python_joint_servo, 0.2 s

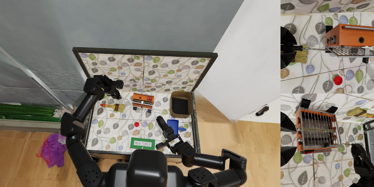R joints -43 -67 94 -140 30 46 -20, 408 -88 150, 84 53 -11, 14 -2 99, 29. L joints -74 42 -61 -75 -2 21 -93, 554 220 173, -6 -34 -94, -99 14 1, 13. Camera 51 26 1262, 44 2 -90, 5 -100 0
right.servo_j([-0.742, -1.174, 1.636, -2.449, 0.527, 0.806, -0.357])
right.gripper.move(0.029)
left.servo_j([-1.289, 0.726, -1.071, -1.304, -0.035, 0.370, -1.625])
left.gripper.move(0.013)

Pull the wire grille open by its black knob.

right.gripper.move(0.030)
left.servo_j([-1.312, 0.731, -1.114, -1.329, -0.006, 0.402, -1.595])
left.gripper.move(0.000)
